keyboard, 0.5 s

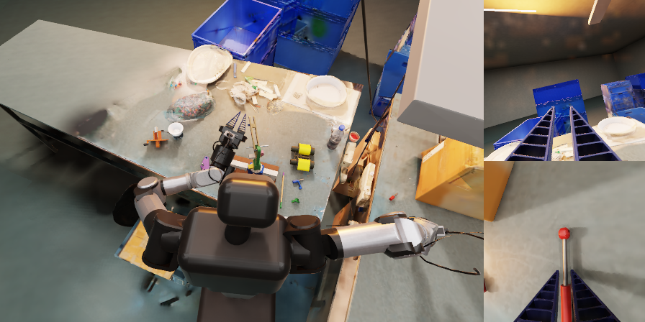R 796 1205 308, 48 83 30, 6 31 -95, 18. L 12 864 706, 42 -46 78, 91 19 -37, 22. Camera 1221, 1 87 49, 100 -1 0

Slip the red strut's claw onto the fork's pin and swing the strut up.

R> a1 x18
